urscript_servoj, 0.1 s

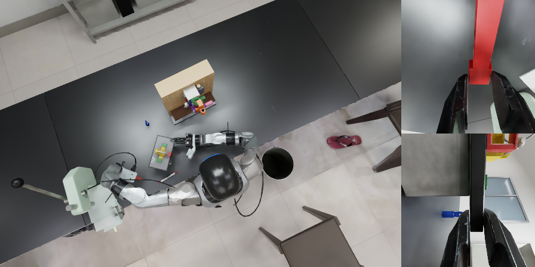R joints -42 -26 63 -1 -49 -2 -9, 269 113 80, 39 92 0, 0 0 100, 12. L joints -70 89 -69 50 44 -69 -38, 249 414 46, 16 19 -97, -72 69 1, 21. Camera 17 69 1189, 20 -8 -98, -41 -91 -1
servoj([-0.7286, -0.4564, 1.1022, -0.0172, -0.8530, -0.0418, -0.1518]) # right
rq_move(218) # right
servoj([-1.2268, 1.5476, -1.1969, 0.8749, 0.7667, -1.2124, -0.6682]) # left
rq_move(189) # left

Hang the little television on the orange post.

servoj([-0.7409, -0.4716, 1.0787, -0.0894, -0.8347, -0.0146, -0.0803]) # right
rq_move(255) # right
servoj([-1.2704, 1.5773, -1.1709, 0.8244, 0.6845, -1.2125, -0.7616]) # left
rq_move(224) # left
